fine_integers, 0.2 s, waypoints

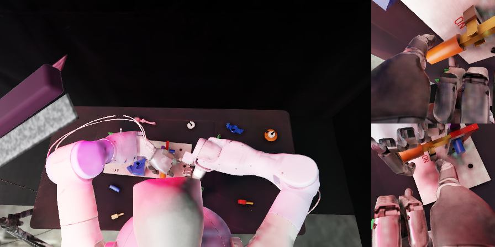R 345 -8 91, 20 82 -53, 89 7 45, 67, tips -60 -50 201, -58 -130 203, -28 -74 101, -8 -76 93, 11 -84 84. L 349 59 55, -4 2 -100, -12 -99 -1, 36, tips -50 73 196, -48 118 196, -28 79 96, -7 80 91, 12 87 82. Camera 74 -35 1201, 41 -1 -91, -3 -100 0
34536,-839,9062,-14457,-20046,-12668,6703,-6011,-5035,20129,-5757,-13028,20290,-2817,-7448,10086,-842,-7600,9275,1120,-8398,8385,34921,5943,5455,-31190,1946,583,3608,-4992,7253,19597,-4816,11823,19550,-2769,7879,9634,-689,8030,9081,1244,8666,8213

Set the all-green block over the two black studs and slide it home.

34542,-837,9068,-14459,-20060,-12661,6963,-6007,-5045,20130,-5737,-12985,20290,-2817,-7448,10085,-838,-7595,9280,1120,-8399,8384,35044,5904,5534,-31207,1957,605,3864,-4992,7253,19597,-4816,11823,19550,-2769,7879,9633,-690,8032,9078,1244,8666,8213
